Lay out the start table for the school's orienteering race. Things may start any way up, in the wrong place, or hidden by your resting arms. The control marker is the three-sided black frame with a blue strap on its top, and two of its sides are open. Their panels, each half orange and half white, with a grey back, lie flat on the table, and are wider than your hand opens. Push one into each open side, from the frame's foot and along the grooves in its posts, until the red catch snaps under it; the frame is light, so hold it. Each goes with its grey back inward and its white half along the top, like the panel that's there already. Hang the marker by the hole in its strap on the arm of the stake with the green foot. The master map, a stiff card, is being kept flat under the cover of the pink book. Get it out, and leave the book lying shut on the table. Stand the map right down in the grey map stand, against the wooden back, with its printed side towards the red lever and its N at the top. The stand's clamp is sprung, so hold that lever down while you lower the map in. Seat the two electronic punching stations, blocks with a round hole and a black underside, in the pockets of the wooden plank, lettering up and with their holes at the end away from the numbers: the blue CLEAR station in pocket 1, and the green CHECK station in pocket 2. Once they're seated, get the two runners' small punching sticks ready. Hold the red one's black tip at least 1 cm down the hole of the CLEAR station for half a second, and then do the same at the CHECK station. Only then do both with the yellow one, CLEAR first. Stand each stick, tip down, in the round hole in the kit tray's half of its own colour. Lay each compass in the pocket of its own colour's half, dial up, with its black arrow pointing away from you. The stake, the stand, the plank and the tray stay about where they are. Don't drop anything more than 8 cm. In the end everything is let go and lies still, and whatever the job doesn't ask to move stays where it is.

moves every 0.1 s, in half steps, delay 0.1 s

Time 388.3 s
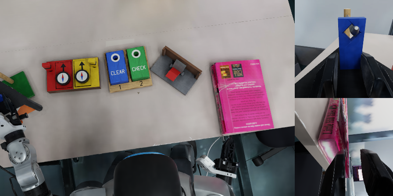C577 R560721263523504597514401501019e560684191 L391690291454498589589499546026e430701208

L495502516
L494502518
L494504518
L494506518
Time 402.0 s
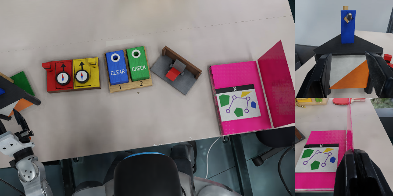C577 R598691274486535593599505513002e572656204 L398691279454497589589499546043e437701196

R504496500
R504496500
R504496500
R504496500
R504496500
R502496500
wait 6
R500500502502500500540
R500500500502500500540
R498502500500498500540
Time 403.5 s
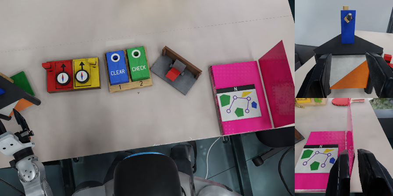C577 R598690274487533593599504513032e572656204 L398691279454497589589499546043e437701196

R498504498498500502540
R500504500498500502528
R498504500498500502513
hold
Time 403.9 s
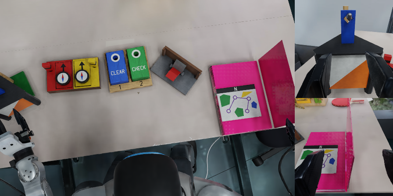C577 R598690274487533593599504512072e572656203 L398691279454497589589499546043e437701196

R498504500
R498504500
R498504500
R498504500
R498504500
R498476504
R497448510
R473428506502500504500
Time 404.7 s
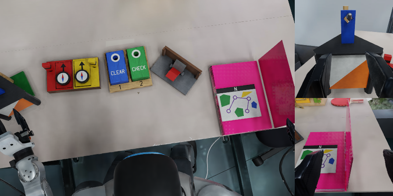C577 R599687274488535593599503511073e571654202 L398691279454497589589499546043e437701196

R452424500507498507500
R431456488509500511500e465498445
R421492485511500515500e465522441
R413522480507498515500
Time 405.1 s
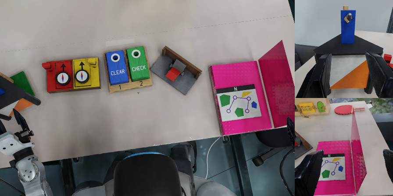C577 R590677272489528595599508509073e566651197 L398691279454497589589499546043e437701196

R425544508500496518500
R441552535500498522500
R451556552500500524500
R457558555498502524500
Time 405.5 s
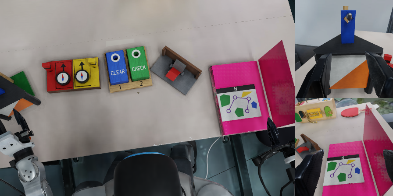C577 R580684276486525596598518509073e566657194 L398691279454497589589499546043e437701196

R465556557498502524500e535552533
R469556560496502524500e535558539
R481544536495502516500
R481550534491502515500
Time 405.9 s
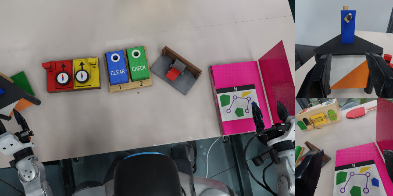C577 R575691286485522596595530508073e571665200 L398691279454497589589499546043e437701196

R476552544494502518500
R467554559498500522500
R479544536497500516500
R479548536493500515500
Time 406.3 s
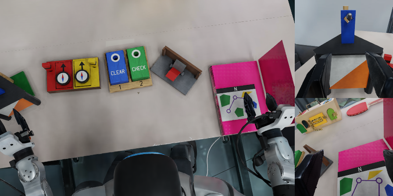C577 R572699294484521597592540506073e575672207 L398691279454497589589499546043e437701196

R474548546493500515500e506552543
R465550561494498518500e503566554
R475546536491498511500
R480552524476496496500
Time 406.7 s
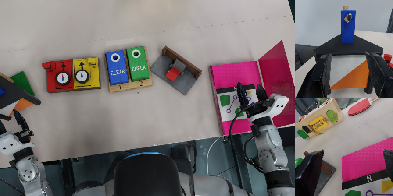C577 R569705303484520597587549504073e576679215 L398691279454497589589499546043e437701196

R480550526467494487500
R479542528462490479500
R484536521460490476500
R489538511458492474500e506482545
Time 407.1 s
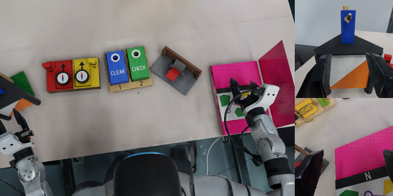C577 R567712307485541590592540497073e577678222 L398691279454497589589499546043e437701196

R489534513460492474500e502492546
R491532511462492475500
R495532508462490475500
R496526502469492481500
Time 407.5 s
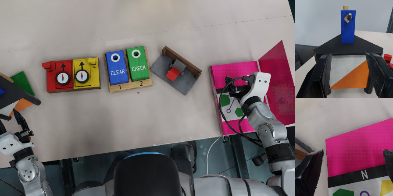C577 R566717310489561579596526494073e577676231 L398691279454497589589499546043e437701196

R498528496468492481500
R500522498464488479500e490502547
R504510498462482477500e487496557
R513518485456480476500
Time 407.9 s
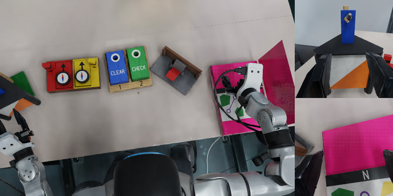C577 R564719312489574566599517498073e576674239 L398691279454497589589499546043e437701196

R520514480456480476500
R519508484458480478500
R520514478460482480500
R522516478462486481500
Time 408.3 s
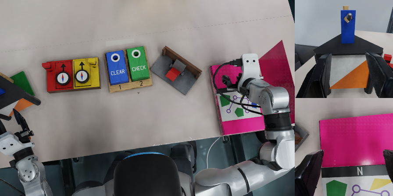C577 R565720311490588546599507508073e573672249 L398691279454497589589499546043e437701196

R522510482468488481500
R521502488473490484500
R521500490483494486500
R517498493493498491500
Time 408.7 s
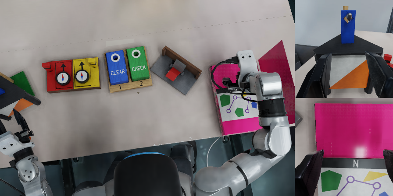C577 R566721308493595531599502514073e569670256 L398691279454497589589499546043e437701196

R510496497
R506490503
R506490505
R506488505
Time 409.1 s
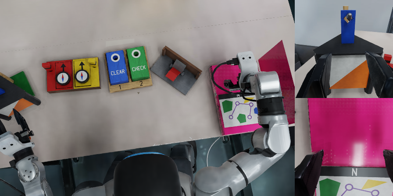C577 R567722307494595530599502513073e569670256 L398691279454497589589499546043e437701196

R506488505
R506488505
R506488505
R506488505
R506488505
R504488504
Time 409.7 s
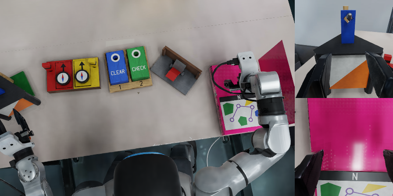C577 R567722308494595530599502514073e569670256 L398691279454497589589499546043e437701196

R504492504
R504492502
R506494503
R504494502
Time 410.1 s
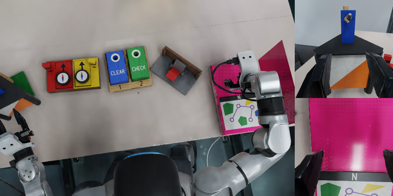C577 R567721308495595530599501514073e569670256 L398691279454497589589499546043e437701196

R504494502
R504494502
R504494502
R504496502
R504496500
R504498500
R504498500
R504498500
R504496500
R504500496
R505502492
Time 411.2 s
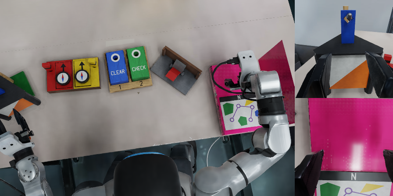C577 R568721308495595530599501514073e569670256 L398691279454497589589499546043e437701196

R503504488
R501502490
R499500492
R499500494
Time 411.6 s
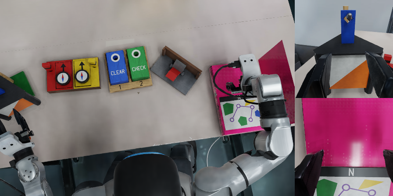C577 R569723305496596529599500514073e570670254 L398691279454497589589499546043e437701196

R499502492
R501502492
R501500494e507486489
R501500494e507484489
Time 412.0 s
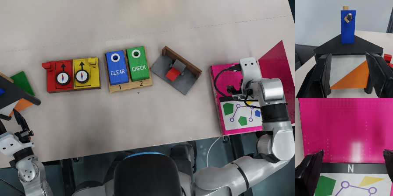C577 R569723303496595530599500514073e572670252 L398691279454497589589499546043e437701196

R499506488
R497512490
R499512490
R501510494
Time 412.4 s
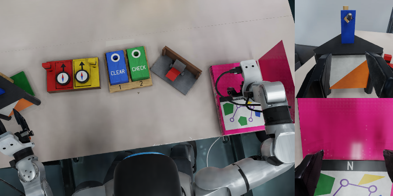C577 R570725301495595530599500514073e573669250 L398691279454497589589499546043e437701196

R500510496
R500512498
R500510498
R498510500
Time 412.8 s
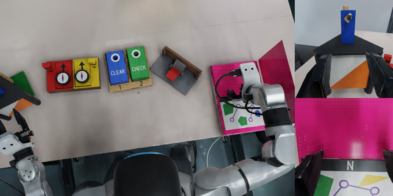C577 R570727301496595530599500514073e573669249 L398691279454497589589499546043e437701196

R498512500
R500500500
hold
hold
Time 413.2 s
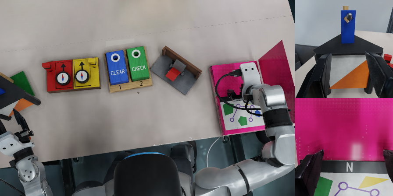C577 R570727301495595532599500514073e573669248 L398691279454497589589499546043e437701196

hold
R500508498
R500518498
R500520482498502500500
R499518464496502500500
R500516448494502501500
R501514438490502501500
